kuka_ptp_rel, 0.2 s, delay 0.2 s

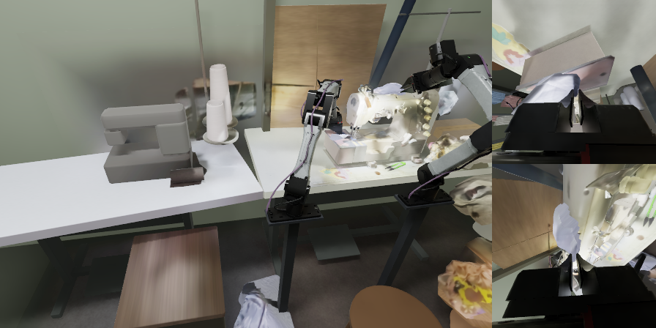R joints 6 60 89 -66 10 87, 265 -240 370, 80 -9 -59, -60 -13 -79, 9. L joints -34 128 123 -74 10 -106, 371 -49 136, 7 -25 -97, 94 -31 14, 9. Camera -737 562 767, 82 -12 -57, -15 -99 -1

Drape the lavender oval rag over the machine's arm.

R: PTP_REL {A1 0.70, A2 0.02, A3 0.14, A4 -0.52, A5 0.75, A6 0.31}
R: GRIP(0.0)
L: PTP_REL {A1 -0.05, A2 -0.22, A3 -0.44, A4 0.34, A5 -0.08, A6 -0.03}
L: GRIP(0.0)
